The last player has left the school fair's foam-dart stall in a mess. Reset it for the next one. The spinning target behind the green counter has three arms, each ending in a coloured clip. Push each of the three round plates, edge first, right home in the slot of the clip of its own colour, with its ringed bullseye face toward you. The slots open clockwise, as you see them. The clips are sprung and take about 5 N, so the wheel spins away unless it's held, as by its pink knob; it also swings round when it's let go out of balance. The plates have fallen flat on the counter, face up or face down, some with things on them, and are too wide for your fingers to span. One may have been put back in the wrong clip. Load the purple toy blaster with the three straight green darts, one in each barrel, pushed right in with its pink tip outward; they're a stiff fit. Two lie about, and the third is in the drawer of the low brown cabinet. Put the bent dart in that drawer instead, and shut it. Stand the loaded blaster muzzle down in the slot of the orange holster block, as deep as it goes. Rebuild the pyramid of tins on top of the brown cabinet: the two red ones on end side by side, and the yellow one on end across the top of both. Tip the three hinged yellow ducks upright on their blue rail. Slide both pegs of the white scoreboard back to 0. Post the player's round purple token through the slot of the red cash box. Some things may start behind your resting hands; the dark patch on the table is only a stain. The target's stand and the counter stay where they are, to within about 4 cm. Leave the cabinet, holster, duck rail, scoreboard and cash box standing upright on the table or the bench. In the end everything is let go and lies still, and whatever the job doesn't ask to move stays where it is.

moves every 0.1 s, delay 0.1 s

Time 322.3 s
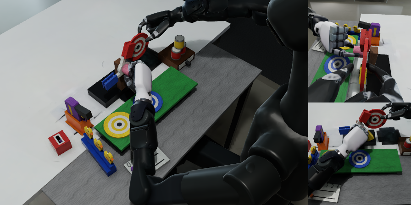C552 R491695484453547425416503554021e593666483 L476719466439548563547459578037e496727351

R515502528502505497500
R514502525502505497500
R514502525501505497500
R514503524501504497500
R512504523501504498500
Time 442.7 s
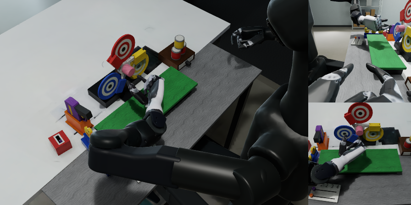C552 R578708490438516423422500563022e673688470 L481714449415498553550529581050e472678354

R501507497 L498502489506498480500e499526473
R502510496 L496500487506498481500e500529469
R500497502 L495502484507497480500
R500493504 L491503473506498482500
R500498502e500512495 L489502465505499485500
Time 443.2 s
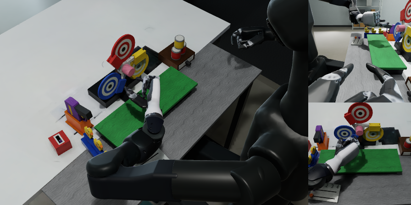C552 R578708490438515423422501563022e674692468 L480713444417520552554502584050e471688342

Re499513495 L489502471502498491500e502517458
R500502499 L489503470500498496500e505518456
R501505498 L489503465
R500498501 L485504459
R500496502 L488502472e506505464
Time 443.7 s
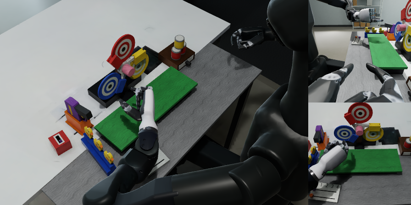C552 R578709489439515423422501562022e674695467 L476713430419527552553493585050e472692325

Re499509496 L490500473e509508463
Re499510496 L490501467
R499502498 L486503459
R500503498 L489503471
L491502472e512503466
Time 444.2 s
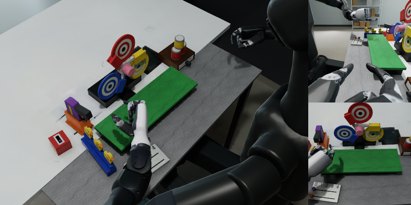C552 R578708490438515423422501562022e673697467 L470713416419527552552493585050e475691308

R500498502 L491500468e516503461
L486503459
L489505470
L490504472
L489501468e519499466
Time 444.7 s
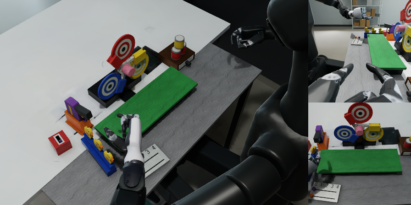C552 R578708490439516423422501562022e673697466 L467712404419527552552493585050e479689294

Re499506498 L485503459e525501459
Re499506497 L488506470
L489508469497498499500
R501503499 L489504466
L486503459e528501467
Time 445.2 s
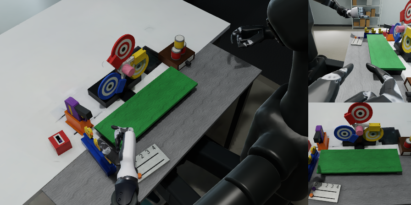C552 R578708490438516423422501562022e673698466 L463711390420527554554492584050e488689281

L489505471e522506477
L490507470
L490505466
L488504462e524500478
L490504471e521505484
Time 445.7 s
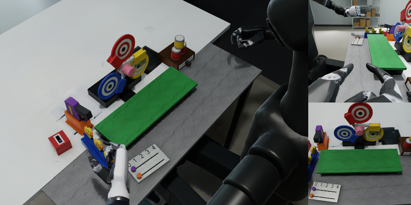C552 R578708490439516423422501562022e673699466 L458710376420526554554493584050e497688271

L492505476
L494505479
L494504480e513503491
L495503483e514508492
L495502485
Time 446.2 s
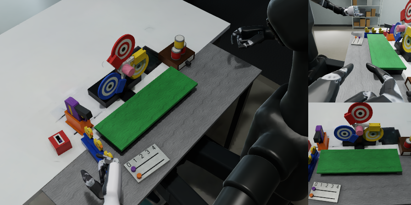C552 R578708490439516423422501562022e673699466 L454710366419527553553494584050e503689266

L497503488
L497502490e511511496
L498501491e513516497
L497501490
L497502490
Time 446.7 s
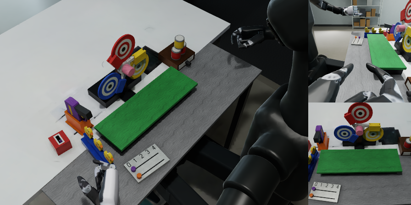C552 R578708490439516423422501562022e673699466 L453710362419527553553494585050e507693264

L498503493e507508499
L500502497e506508500
L500501498
L501502499
L501502499
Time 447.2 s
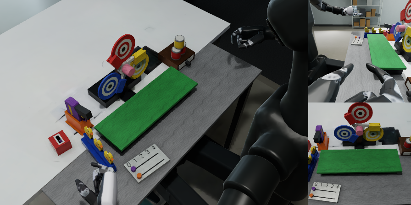C552 R578708490439516423422501562022e673699466 L452710360419527552552493585050e510695263

L501502499
L501502499
hold
hold
hold
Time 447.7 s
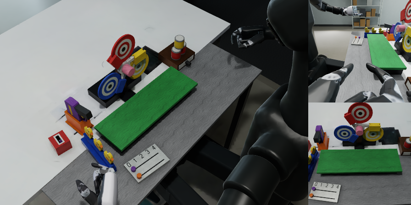C552 R578708490439516423422501562022e673699466 L452711360419527552553494585050e510695263

hold
hold
hold
hold
hold
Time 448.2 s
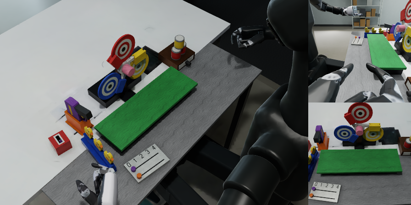C552 R578708490439516423422501562022e673699466 L452711360419528552553494585050e510695263

hold
hold
hold
hold
hold
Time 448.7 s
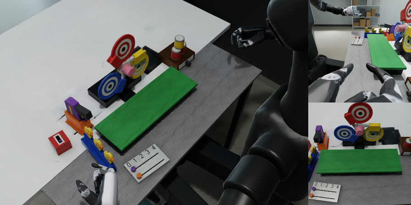C552 R578708490439516423422501562022e673699466 L452711360419528552553494585050e510695263

done
